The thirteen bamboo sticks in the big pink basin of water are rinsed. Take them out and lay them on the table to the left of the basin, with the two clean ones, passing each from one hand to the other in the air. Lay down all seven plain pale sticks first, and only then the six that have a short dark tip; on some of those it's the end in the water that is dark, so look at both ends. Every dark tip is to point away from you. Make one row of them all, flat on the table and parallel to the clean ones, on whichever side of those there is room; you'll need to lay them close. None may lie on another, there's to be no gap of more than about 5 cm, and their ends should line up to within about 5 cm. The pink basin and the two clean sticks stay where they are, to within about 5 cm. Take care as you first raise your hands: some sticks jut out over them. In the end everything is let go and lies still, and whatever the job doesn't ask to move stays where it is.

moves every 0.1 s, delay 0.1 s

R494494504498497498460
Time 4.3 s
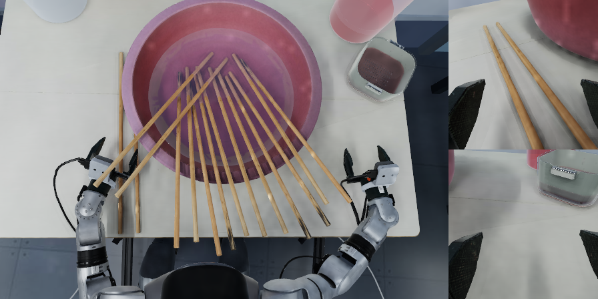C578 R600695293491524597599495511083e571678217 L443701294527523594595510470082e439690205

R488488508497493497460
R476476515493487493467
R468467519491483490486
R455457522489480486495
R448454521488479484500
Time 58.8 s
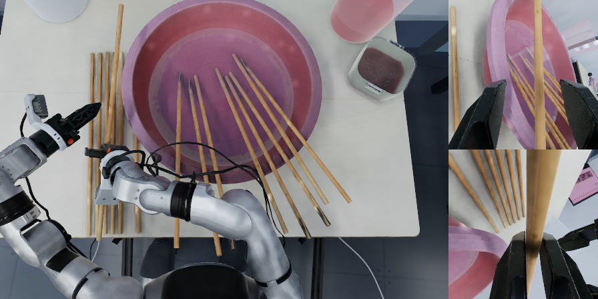C578 R445669285454571553415447497010e510629248 L440662305558535574560421490046e424653235

R501498504 L500498499
R501498504 L502498499
R501498504 L502498499
R501498504 L502499499
R501498504 L502499499
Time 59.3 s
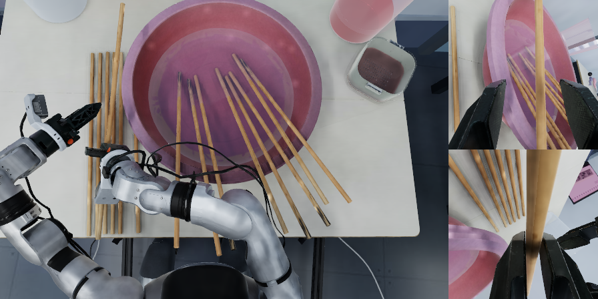C578 R445668285454571554415447498010e510629248 L440662305558535574560421490046e424654235

R501498503 L502499499
R501498502 L502499499
R501499502 L502499499
R501499502 L502499499
R501499502 L502499499
R501498502 L502499499
R501499501 L502499499
R501499501 L502499499
R501499501
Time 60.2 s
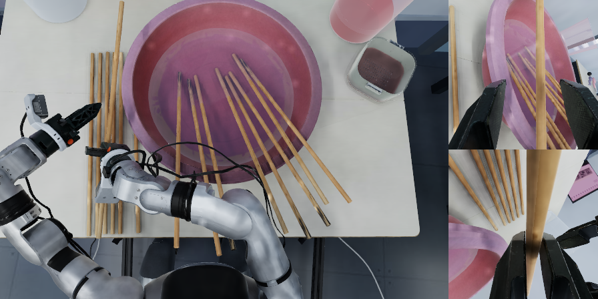C578 R445668286454570554416447497010e510629248 L440662305558535573560421490046e424654235

R501498502
R501498502
R501498502
R501498502
R501498502
R500498502
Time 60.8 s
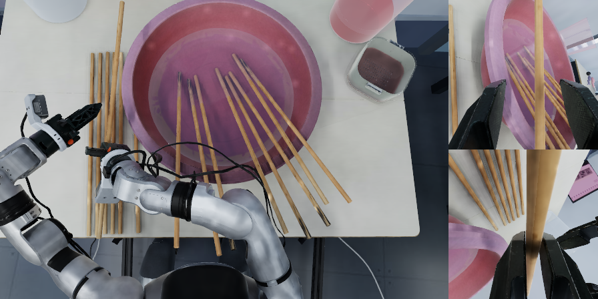C578 R445668286454570554415447497010e510629248 L440662305559534573559420490046e424654235

R500498502
R500499502 L506500503501500501500
R500499501 L511501506502500502500
L517501512503500502500
L518501515503500502500
L516503517
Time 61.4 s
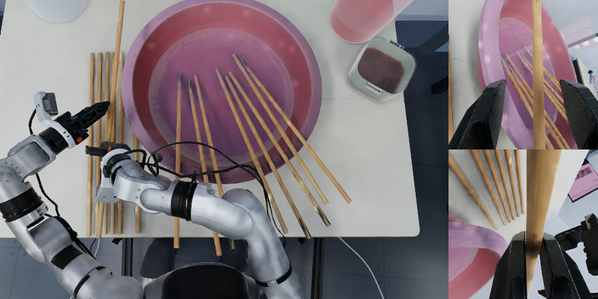C578 R445668286454570555416446497010e510629248 L444663307559534573561421488046e425656237

L514504517
L508505513
L505504510
L501501506500499501460
L500500503500499501460
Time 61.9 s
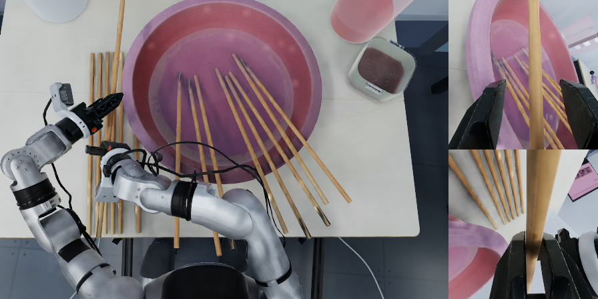C578 R445668286454570555416446497010e510629248 L449664312559534573561422487046e428657240

L499500502501499501468
L499499501501499500488
L499500502500499501492
L499500502500499501492
L499500502500499501492
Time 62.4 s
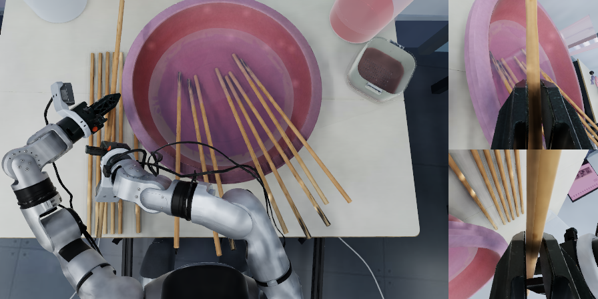C578 R445668286454570555416446497010e510629248 L450664312559534573561422487009e429657240

R500500499500500500528 L499500502
R500500499500500500528 L499500502
R500500499500500500521
hold
hold
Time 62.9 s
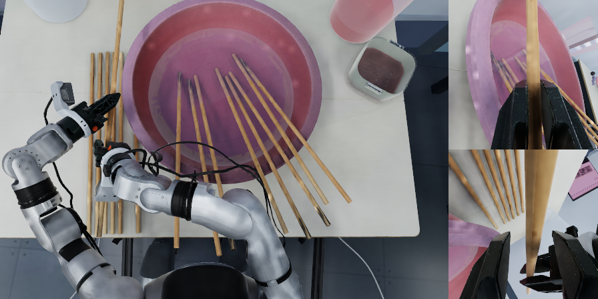C578 R445668286454570555416446498036e510629248 L450665313558534574562422487009e429657241

hold
hold
R503496496
R505492493
R514480484499499499500 L495505501499499504492
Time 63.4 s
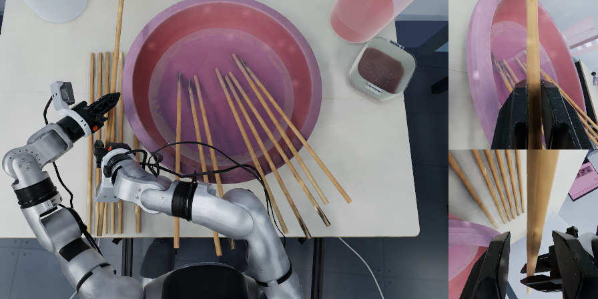C578 R445668286454570555416446497036e510629248 L450664313558534574562423487009e429657241

R521471475499498497500 L491511501498497508492
R539478477497494488500 L480525503497495516492e499503498
R551493481495490480500 L472534504496492522492
R558512494493487474500 L460548504494491529492
R558524502494485471500 L454555503493491533492
